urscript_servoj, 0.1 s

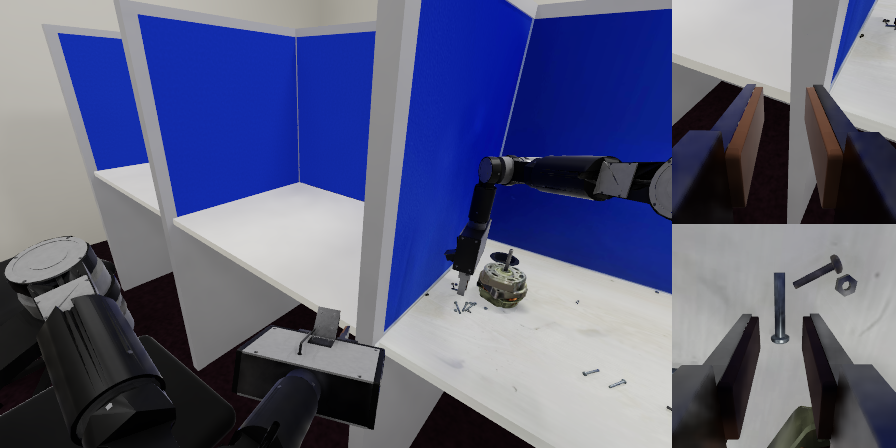R joints 16 89 97 28 -7 78 -54, 758 -340 15, 0 0 -100, 83 -56 0, 18. L joints -13 110 0 -115 -40 112 -111, 476 -22 139, 88 -24 -41, -27 -96 -1, 17. Torso joints 332. Base. Camera 123 -2 472, 91 -4 -42, -3 -100 3
servoj([0.2779, 1.5470, 1.6965, 0.4945, -0.1297, 1.3621, -0.9366]) # right
rq_move(193) # right
servoj([-0.2272, 1.9237, -0.0086, -2.0055, -0.6964, 1.9547, -1.9300]) # left
rq_move(195) # left
set_torso([0.332])
set_base([0.000, 0.000, 0.0000])

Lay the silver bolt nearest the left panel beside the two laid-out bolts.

servoj([0.2763, 1.5470, 1.6963, 0.4978, -0.1297, 1.3556, -0.9365]) # right
rq_move(190) # right
rq_move(196) # left
set_base([0.000, 0.000, 0.0003])
